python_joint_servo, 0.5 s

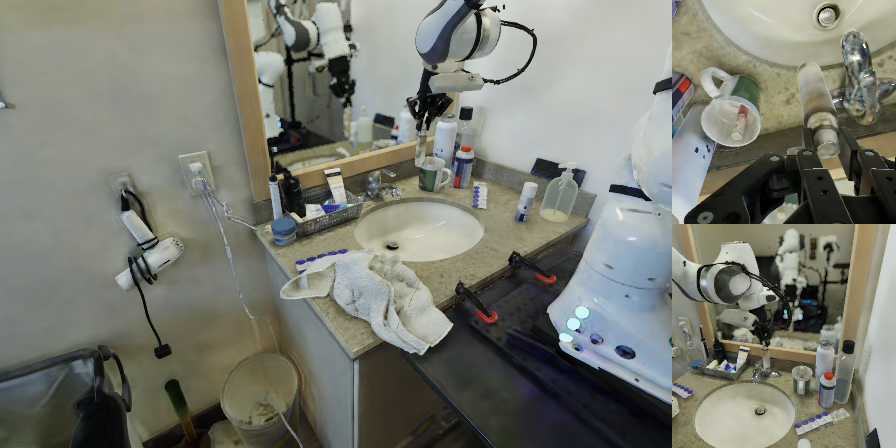R joints 22 3 -35 -128 1 147 3, 583 -135 261, 26 -8 -96, 31 95 0, 22. Camera -103 602 523, 73 -45 -52, -54 -84 -3
arm.servo_j([0.379, 0.052, -0.603, -2.242, 0.023, 2.574, 0.055])
arm.gripper.move(0.022)

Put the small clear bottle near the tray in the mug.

arm.servo_j([0.279, 0.180, -0.625, -2.049, 0.176, 2.459, -0.144])
arm.gripper.move(0.000)
